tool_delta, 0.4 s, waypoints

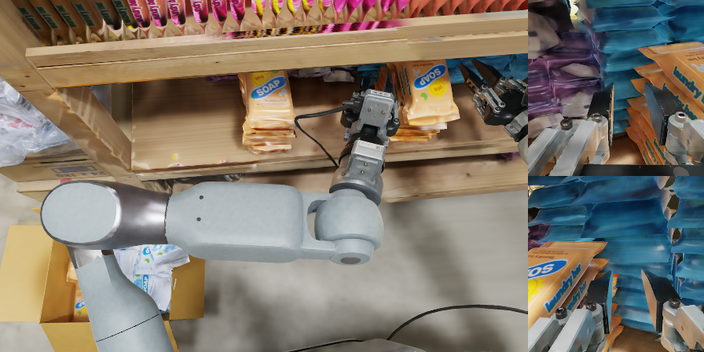R 359 620 400, -41 20 89, 91 7 41, 26. L 200 625 382, 28 20 94, 96 -8 -27, 26. Camera 772, 0 95 31, 100 0 0

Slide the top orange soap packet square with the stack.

R503463516499500500498 L507531520503501501499
